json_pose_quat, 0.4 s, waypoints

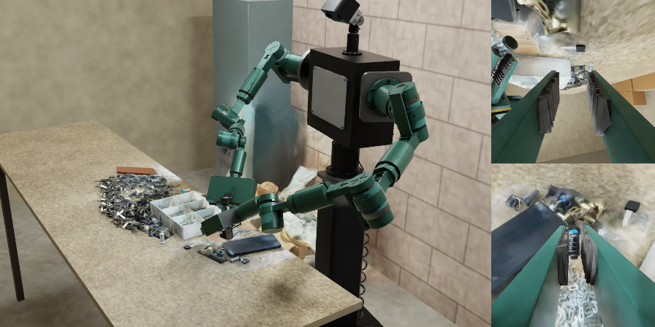R 456 128 54, 41 54 -73, 77 -64 -5, 11. L 528 202 94, 35 -74 -58, 91 42 2, 25. Camera 947 1676 862, -32 -88 -34, -94 34 0
{"right": {"position": [0.456, 0.128, 0.054], "rotation": [0.174, -0.846, -0.388, -0.321], "gripper": 0.011}, "left": {"position": [0.528, 0.202, 0.094], "rotation": [0.392, 0.479, 0.747, -0.241], "gripper": 0.025}}

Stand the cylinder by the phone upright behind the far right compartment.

{"right": {"position": [0.456, 0.129, 0.067], "rotation": [0.117, -0.771, -0.523, -0.345], "gripper": 0.006}, "left": {"gripper": 0.026}}
